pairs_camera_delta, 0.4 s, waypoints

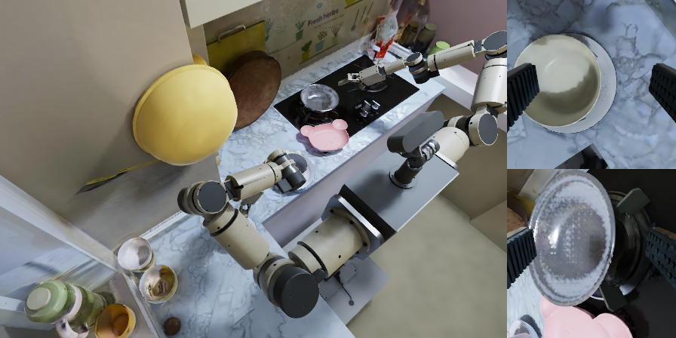R 432 -394 1345, -69 16 71, 73 14 67, 75. L -63 145 1033, -42 58 69, -5 -78 63, 75. Camera 1070, 0 -54 -84

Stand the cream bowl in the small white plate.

done
